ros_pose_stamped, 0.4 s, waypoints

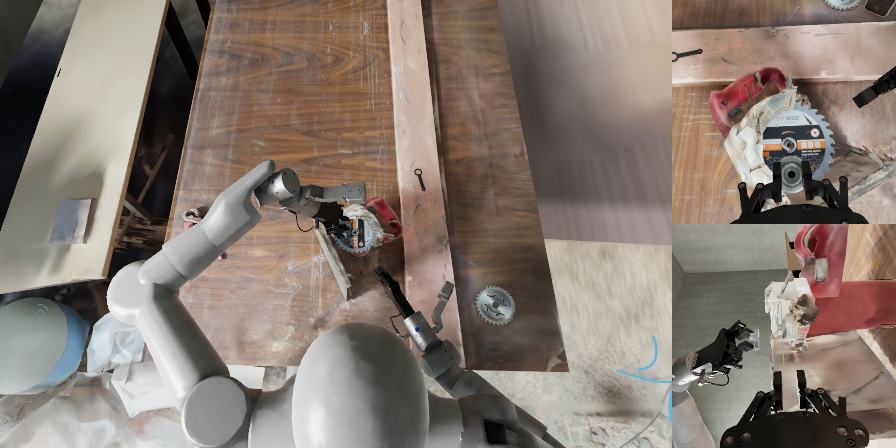R 349 -66 177, 82 57 0, 0 -1 -100, 14. L 455 40 248, 6 -57 -82, -100 -9 0, 20. Camera 64 34 1187, 38 3 -92, 6 -100 0
right_pose: {position: {x: 0.3486, y: -0.0658, z: 0.1774}, orientation: {x: -0.628, y: 0.325, z: -0.330, w: 0.625}}
right_gripper: {position: 0.0139}
left_pose: {position: {x: 0.4550, y: 0.0396, z: 0.2477}, orientation: {x: 0.705, y: -0.642, z: 0.225, w: 0.201}}
left_gripper: {position: 0.0197}

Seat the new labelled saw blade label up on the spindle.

right_pose: {position: {x: 0.3485, y: -0.0658, z: 0.1773}, orientation: {x: -0.628, y: 0.326, z: -0.330, w: 0.625}}
right_gripper: {position: 0.0140}
left_pose: {position: {x: 0.4556, y: 0.0288, z: 0.2375}, orientation: {x: 0.706, y: -0.641, z: 0.224, w: 0.203}}
left_gripper: {position: 0.0101}
